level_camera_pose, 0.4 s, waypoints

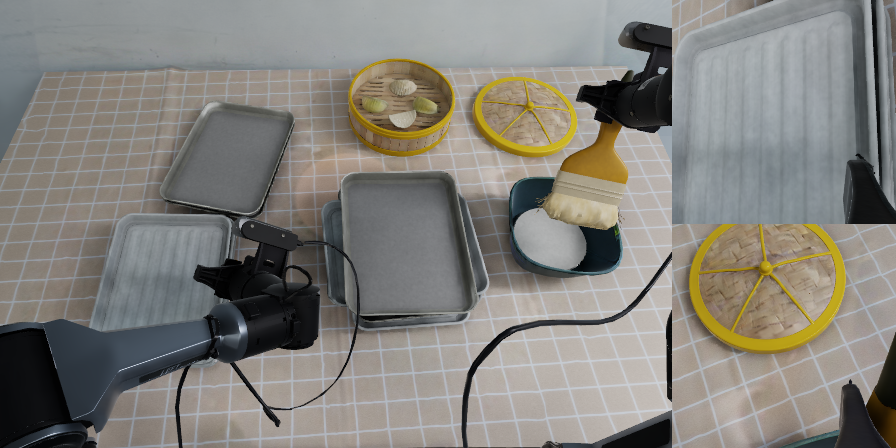R 411 485 476, 20 76 62, 95 0 -31, 29. L -158 632 279, -51 69 52, 80 59 1, 19. Camera 727, 0 86 50, 100 0 0
R603621369520576562595500469029 L460658320449569552580559501019

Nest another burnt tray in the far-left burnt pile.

R603621369519577561595501469000 L480656325487585551599514501025
